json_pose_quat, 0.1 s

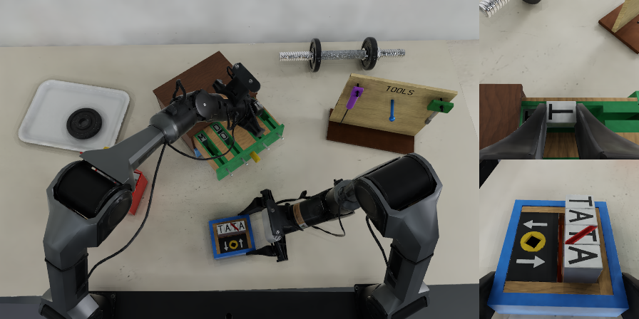R 161 -34 20, -14 81 -57, 99 17 0, 88. L 441 -58 125, 41 -58 -70, -82 -58 1, 22. Camera -1 -4 865, 38 -2 -92, -3 -100 1
{"right": {"position": [0.161, -0.034, 0.020], "rotation": [0.355, -0.572, -0.677, -0.298], "gripper": 0.088}, "left": {"position": [0.441, -0.058, 0.125], "rotation": [0.179, 0.820, -0.423, 0.341], "gripper": 0.022}}

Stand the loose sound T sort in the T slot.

{"right": {"position": [0.162, -0.039, 0.009], "rotation": [0.339, -0.578, -0.685, -0.286], "gripper": 0.076}, "left": {"position": [0.442, -0.057, 0.126], "rotation": [0.181, 0.822, -0.422, 0.338], "gripper": 0.037}}
